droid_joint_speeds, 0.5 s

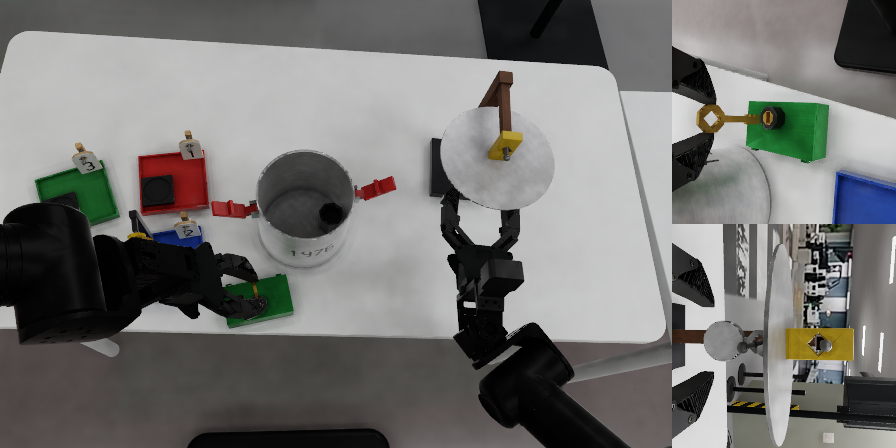R joints -7 -42 49 -81 -37 -31 -39, 556 -298 143, 99 -12 0, -12 -99 0, 61. L joints -106 43 -141 -118 -99 -16 3, 380 70 136, 12 -52 -84, 97 23 0, 25. Camera 168 21 962, 36 -9 -93, -2 -100 8

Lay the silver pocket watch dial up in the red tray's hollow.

[-0.04, 0.02, -0.01, 0.04, -0.03, 0.02, 0.04, 0.26, -0.23, 0.04, -0.02, -0.12, 0.00, -0.20, 0.08, 1.00]
